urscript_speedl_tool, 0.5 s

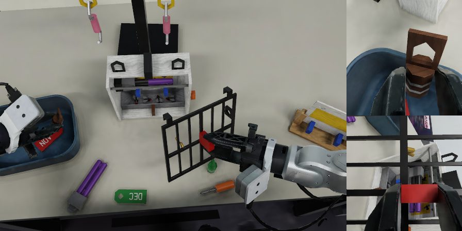R 65 532 185, -92 23 33, -7 -90 44, 24. L -245 593 254, 55 65 52, 56 17 -81, 21. Camera 709, 0 91 41, 100 0 0

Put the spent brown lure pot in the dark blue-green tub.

speedl(in_tool([-0.036, 0.005, -0.031, 0.13, -0.29, 0.36]), a=5) # right
rq_move(255) # right
speedl(in_tool([-0.081, -0.086, 0.006, 0.34, -0.23, -0.10]), a=5) # left
rq_move(255) # left
